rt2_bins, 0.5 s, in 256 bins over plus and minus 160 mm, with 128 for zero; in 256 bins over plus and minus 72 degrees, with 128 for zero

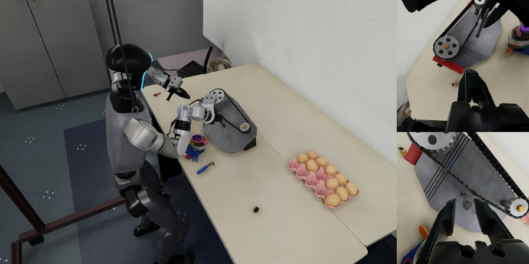R 351 2 114, 68 35 -65, 64 -71 29, 32. L 278 168 139, 70 -47 -54, -71 -55 -44, 0. Camera -68 -805 863, 28 68 -67, 93 -38 0

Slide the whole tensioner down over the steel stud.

0 116 123 152 107 128 165 152 128 128 128 128 128 128 255
